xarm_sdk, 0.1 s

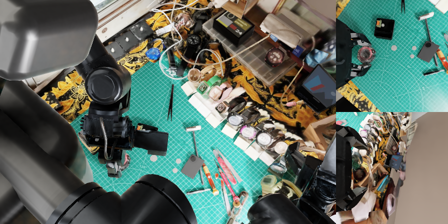R 462 -330 153, 79 22 -57, 26 -97 -2, 107. L 180 38 19, 1 0 -100, -82 -57 0, 58. Camera -15 -304 1011, 34 31 -89, 67 -75 0
right.set_servo_cartesian([461.8, -330.2, 153.1, -178.5, -55.3, 13.7])
right.set_gripper_position(850)
left.set_servo_cartesian([179.8, 38.1, 18.9, -179.8, -0.2, -55.1])
left.set_gripper_position(461)

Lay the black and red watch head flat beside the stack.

left.set_servo_cartesian([179.2, 38.6, 12.3, -179.8, -0.1, -55.1])
left.set_gripper_position(133)
